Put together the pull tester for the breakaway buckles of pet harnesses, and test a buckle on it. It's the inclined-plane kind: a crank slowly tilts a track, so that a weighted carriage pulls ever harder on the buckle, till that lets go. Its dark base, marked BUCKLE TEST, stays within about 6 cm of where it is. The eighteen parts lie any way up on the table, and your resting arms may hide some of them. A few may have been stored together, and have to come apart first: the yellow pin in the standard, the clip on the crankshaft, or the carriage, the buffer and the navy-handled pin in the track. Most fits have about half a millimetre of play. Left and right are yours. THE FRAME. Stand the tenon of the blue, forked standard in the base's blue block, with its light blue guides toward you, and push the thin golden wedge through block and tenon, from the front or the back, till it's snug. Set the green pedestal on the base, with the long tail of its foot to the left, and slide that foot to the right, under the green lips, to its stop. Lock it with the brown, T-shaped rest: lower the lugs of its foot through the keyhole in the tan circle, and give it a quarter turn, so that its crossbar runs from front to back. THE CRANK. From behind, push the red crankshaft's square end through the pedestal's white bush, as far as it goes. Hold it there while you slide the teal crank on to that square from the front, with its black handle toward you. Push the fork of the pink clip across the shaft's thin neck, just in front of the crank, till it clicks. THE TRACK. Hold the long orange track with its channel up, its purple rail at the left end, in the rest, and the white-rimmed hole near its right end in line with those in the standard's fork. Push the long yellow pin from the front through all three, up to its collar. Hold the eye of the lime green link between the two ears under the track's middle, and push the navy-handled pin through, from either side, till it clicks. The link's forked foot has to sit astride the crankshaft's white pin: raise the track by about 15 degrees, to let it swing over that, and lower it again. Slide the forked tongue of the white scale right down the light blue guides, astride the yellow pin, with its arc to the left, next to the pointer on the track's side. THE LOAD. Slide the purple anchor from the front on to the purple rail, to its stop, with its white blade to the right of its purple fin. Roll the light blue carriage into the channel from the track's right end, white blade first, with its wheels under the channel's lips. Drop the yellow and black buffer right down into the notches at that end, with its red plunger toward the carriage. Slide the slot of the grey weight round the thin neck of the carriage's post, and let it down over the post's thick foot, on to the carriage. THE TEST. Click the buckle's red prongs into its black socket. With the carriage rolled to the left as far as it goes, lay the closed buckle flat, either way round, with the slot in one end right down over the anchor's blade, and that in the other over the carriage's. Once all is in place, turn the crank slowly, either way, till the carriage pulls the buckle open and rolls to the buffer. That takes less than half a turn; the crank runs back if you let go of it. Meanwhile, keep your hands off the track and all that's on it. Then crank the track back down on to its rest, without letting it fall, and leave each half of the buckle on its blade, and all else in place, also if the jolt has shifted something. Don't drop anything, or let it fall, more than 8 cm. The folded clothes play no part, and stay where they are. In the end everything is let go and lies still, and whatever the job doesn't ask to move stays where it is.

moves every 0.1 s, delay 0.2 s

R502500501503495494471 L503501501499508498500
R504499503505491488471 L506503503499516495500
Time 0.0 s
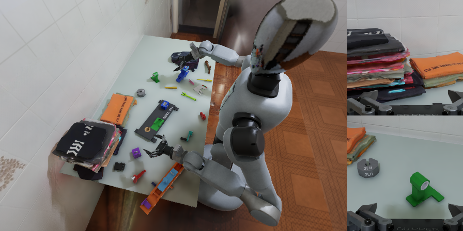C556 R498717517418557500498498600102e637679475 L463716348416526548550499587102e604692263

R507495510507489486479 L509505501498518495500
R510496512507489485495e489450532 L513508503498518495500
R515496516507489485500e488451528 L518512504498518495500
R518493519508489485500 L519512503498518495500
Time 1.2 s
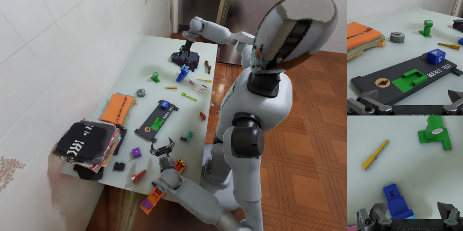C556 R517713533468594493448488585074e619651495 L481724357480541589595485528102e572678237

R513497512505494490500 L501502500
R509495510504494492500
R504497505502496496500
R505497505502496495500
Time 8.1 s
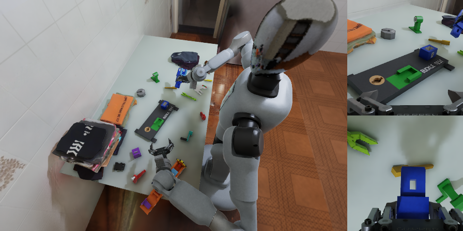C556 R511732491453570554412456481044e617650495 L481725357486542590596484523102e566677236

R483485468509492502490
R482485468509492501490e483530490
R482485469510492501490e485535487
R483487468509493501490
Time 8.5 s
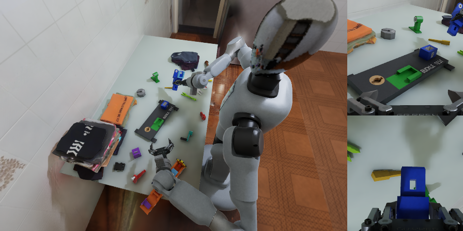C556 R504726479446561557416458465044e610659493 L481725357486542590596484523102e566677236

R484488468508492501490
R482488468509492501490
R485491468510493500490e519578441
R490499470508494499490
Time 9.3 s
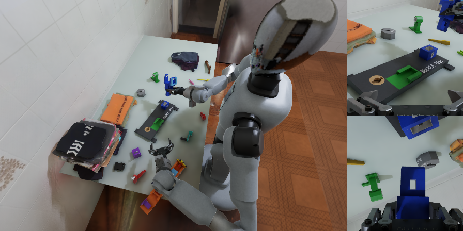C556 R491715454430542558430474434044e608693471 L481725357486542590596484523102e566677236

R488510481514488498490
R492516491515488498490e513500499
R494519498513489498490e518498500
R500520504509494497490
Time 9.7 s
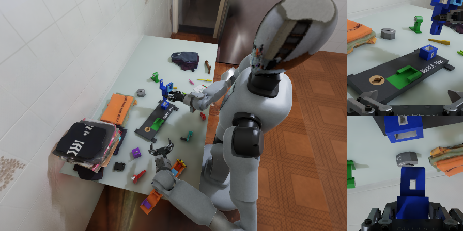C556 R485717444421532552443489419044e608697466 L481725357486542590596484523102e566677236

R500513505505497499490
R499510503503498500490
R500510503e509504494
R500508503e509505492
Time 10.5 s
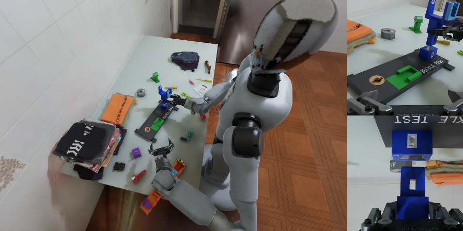C556 R484728444416528547452501413044e615697465 L481725357486542590596484523102e566677236

R500503502e504502496
Re504503496
R499498502
R498497502
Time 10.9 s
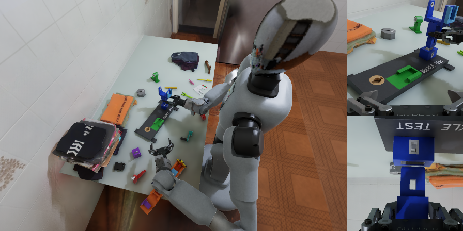C556 R484730444416528546453502412044e616697465 L481725357486542590596484523102e566677236

R499497502
R499498502
R499498502
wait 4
R499501500
R498503500500501501490
R499505499
R500506499
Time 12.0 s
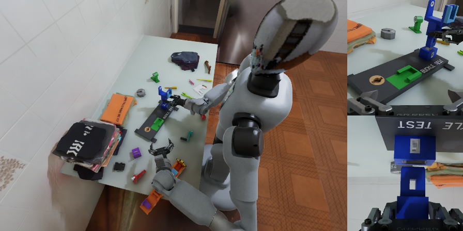C556 R484730445416527547452502412044e616698464 L481725357486542590596484523102e566677236

R501506499
R501505498e504504494
R501505498e505504493
R502506499
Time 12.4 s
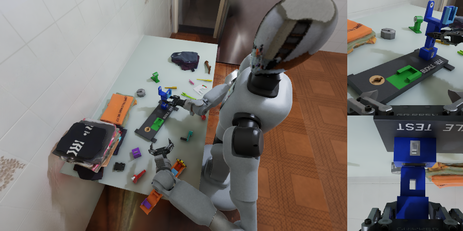C556 R483731445416526547451502413044e616699463 L481725357486542590596484523102e566677236

R502505499
R501505499
R501505499
R501506498
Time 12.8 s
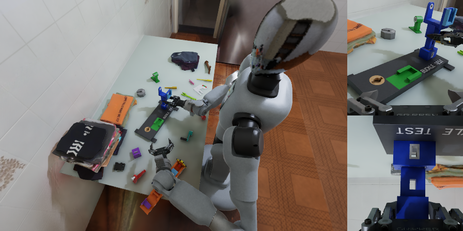C556 R484732445416526547451502413044e617699462 L481725357486542590596484523102e566677236

R501508498
R501511499
R502514499
R500500500500500500490
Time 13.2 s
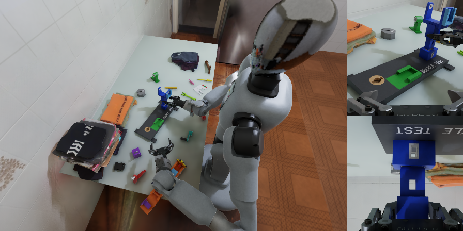C556 R483732445416525548451501413044e617700462 L481725357486542590596484523102e566677236

R500500500
hold
hold
hold
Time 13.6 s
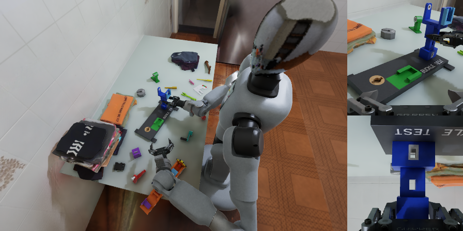C556 R483732445416524548451501413044e617700461 L481725357486542590596484523102e566677236

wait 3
R502499499501500503490
R503498498502500506490
R504505498502500503490
R503508498
R501505499
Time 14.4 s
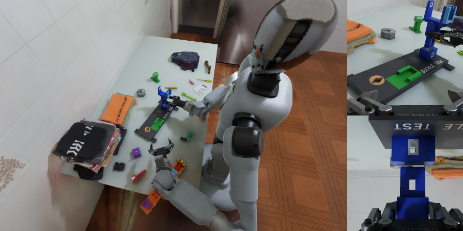C556 R483731445414519548451500413044e617700461 L481725357486542590596484523102e566677236

R501505498
R501505498
R501506498
R501509498
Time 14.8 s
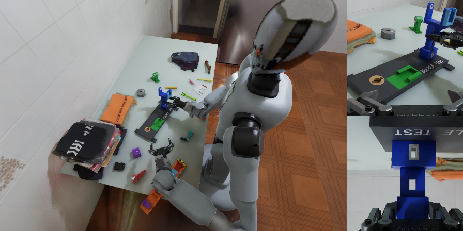C556 R483732445415519548451501413044e617700461 L481725357486542590596484523102e566677236

R501512498
R502514498e496499502
R502514499e496499503
R502512499
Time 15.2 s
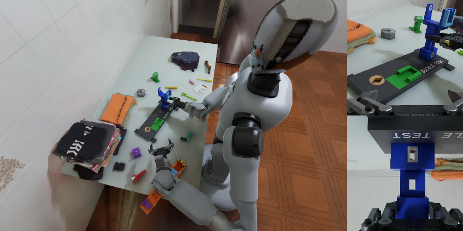C556 R483733445414518548451500413044e617701460 L481725357486542590596484523102e566677236

R502514499
R500500500500500500490
R500500500
hold
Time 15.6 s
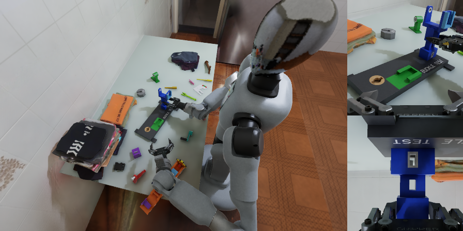C556 R483735445414517548451500413044e616700461 L481725357486542590596484523102e566677236

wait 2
R501502499
R502502499501500501490
R502504499
R502507499
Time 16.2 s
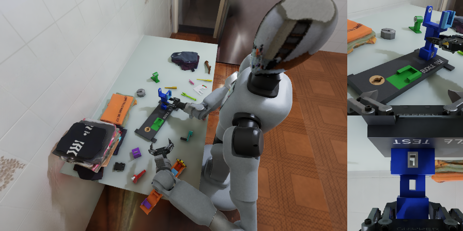C556 R483735445414517549451500413044e616700461 L481725357486542590596484523102e566677236

R502510500
R501512500
R501514500
R500500500500500500490
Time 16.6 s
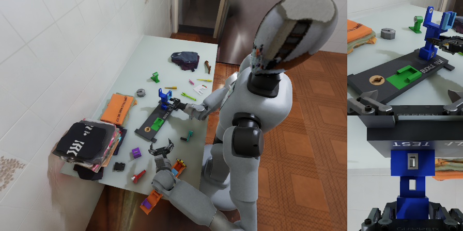C556 R483735445414515549450499413044e616701460 L481725357486542590596484523102e566677236

R500500500
hold
hold
hold
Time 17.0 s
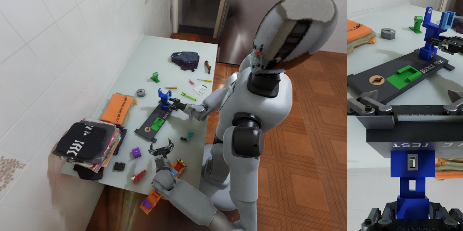C556 R483735445414514549450499413044e616701460 L481725357486542590596484523102e566677236

R501501499501500500490
R502501499
R502504499
R502507500
R502507500
R501509500e495499502
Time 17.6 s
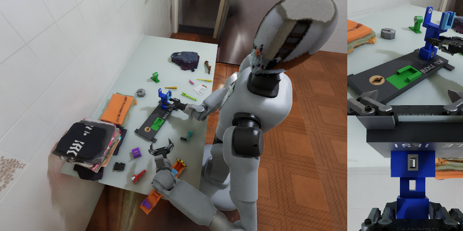C556 R483736445414514549450499413044e616701460 L481725357486542590596484523102e566677236

R501511500e494499503
R501511499
R500500500500500500490
hold
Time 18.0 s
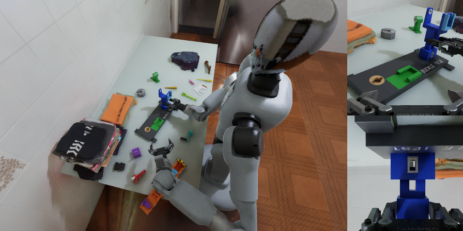C556 R483736445414512549450499413044e615701460 L481725357486542590596484523102e566677236

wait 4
R501501500
R501504500
R501507500
R501509500
R500500500
R500500500500500500490
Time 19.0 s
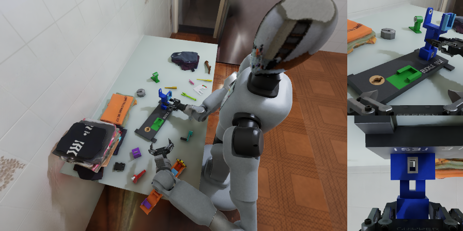C556 R483736445414511549450498413044e614701461 L481725357486542590596484523102e566677236

hold
hold
hold
hold
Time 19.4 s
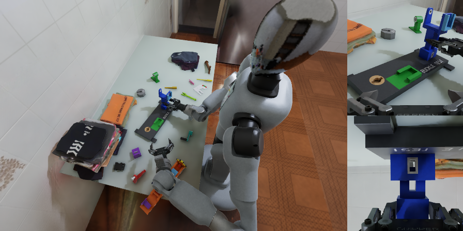C556 R483736445414512549450498413044e614701461 L481725357486542590596484523102e566677236

R501500500
hold
R501503500
R501505500
R501508500
R501510500
R500500500500500500490
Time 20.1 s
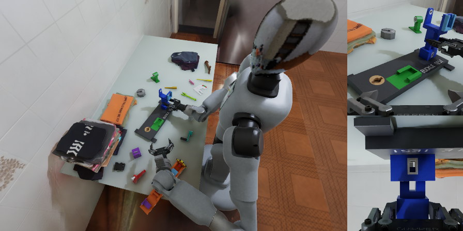C556 R483737445414510549450498413044e614701460 L481725357486542590596484523102e566677236

hold
hold
hold
hold
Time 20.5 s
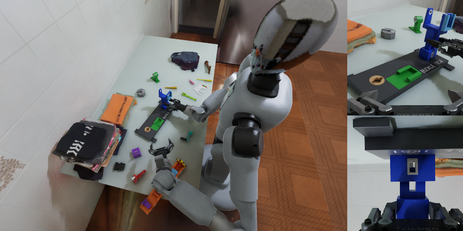C556 R483737445414510549450498413044e614701460 L481725357486542590596484523102e566677236

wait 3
R501500500501500500490
R501502500
R501505500
R501507500
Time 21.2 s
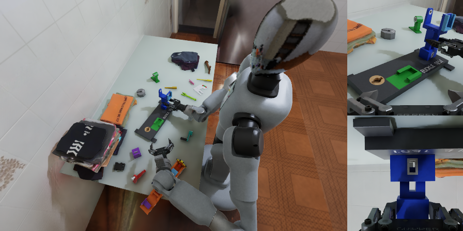C556 R483737445414510549450498413044e614701460 L481725357486542590596484523102e566677236

R501510501
R500500500
R500500500500500500490
hold
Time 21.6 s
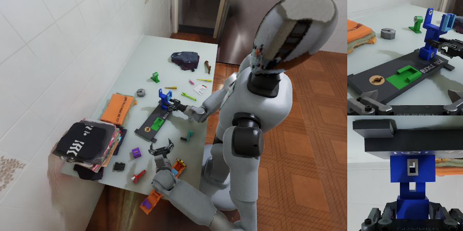C556 R483737445413508549450498413044e614701460 L481725357486542590596484523102e566677236

hold
hold
hold
R500500500500500500508
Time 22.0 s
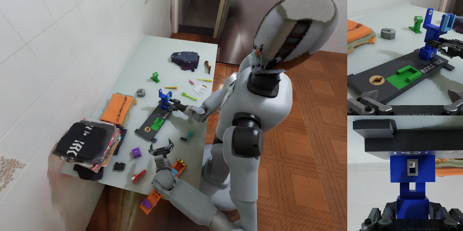C556 R483737445413509549450498413044e614701460 L481725357486542590596484523102e566677236

R499499501
R500500500499500497500
R500500500498500495500
R500498500497500495500
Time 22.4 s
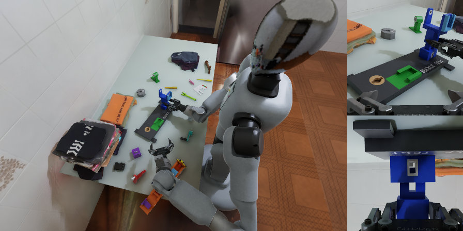C556 R483737445414509549450498413044e614701460 L481725357486542590596484523102e566677236

R499497500497500495500
R499496501498500495500
R499496501498500495500
R499496501498500496500
